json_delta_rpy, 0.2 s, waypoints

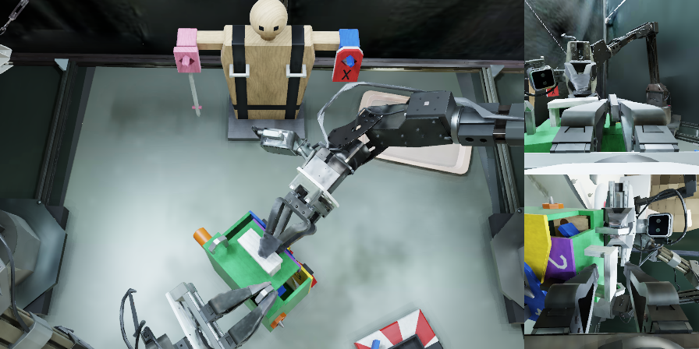R -26 19 210, -68 67 -31, -18 25 95, 27. L -79 19 206, 55 -78 31, -82 -58 1, 8. Camera -176 27 808, 40 0 -92, 2 -100 0

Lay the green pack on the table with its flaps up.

{"right": {"position": {"x": 0.6, "y": 1.0, "z": 1.2}, "rotation": {"roll": 1.4, "pitch": 1.5, "yaw": -0.5}, "grip": 0.24}, "left": {"position": {"x": 0.1, "y": 0.2, "z": -0.3}, "grip": 0.00}}
